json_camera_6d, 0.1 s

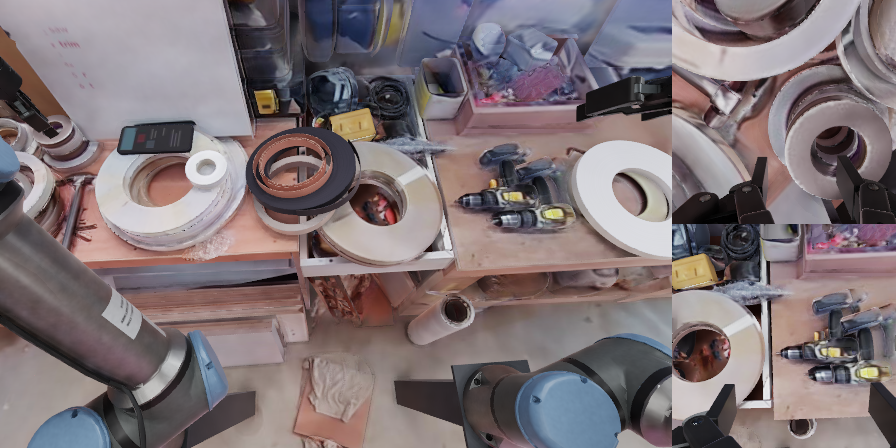R 376 -151 467, -6 -5 100, 100 -3 5, 87. L -658 -222 772, -3 41 91, -69 -66 28, 48. Camera 762, 3 -41 -91
{"right": {"position": [0.376, -0.151, 0.467], "rotation": [-0.023, -0.998, -0.056, 0.998, -0.026, 0.054], "gripper": 0.087}, "left": {"position": [-0.658, -0.222, 0.772], "rotation": [-0.719, 0.624, -0.307, -0.694, -0.663, 0.280], "gripper": 0.048}}

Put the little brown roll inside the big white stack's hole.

{"right": {"position": [0.376, -0.151, 0.467], "rotation": [-0.023, -0.998, -0.056, 0.998, -0.026, 0.054], "gripper": 0.087}, "left": {"position": [-0.658, -0.211, 0.797], "rotation": [-0.719, 0.624, -0.307, -0.695, -0.663, 0.280], "gripper": 0.048}}
